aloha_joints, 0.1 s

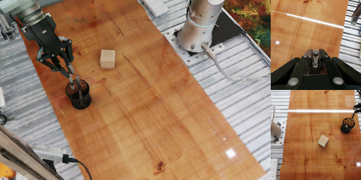R joints -13 -31 12 76 30 4 -114, 608 67 266, -16 59 -79, 96 27 1, 10. Camera 649 550 1001, -25 -40 -88, -88 48 3
[-0.234, -0.536, 0.210, 1.334, 0.520, 0.068, -1.984, 0.11]

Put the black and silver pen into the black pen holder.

[-0.235, -0.545, 0.209, 1.337, 0.520, 0.075, -1.990, 0.00]
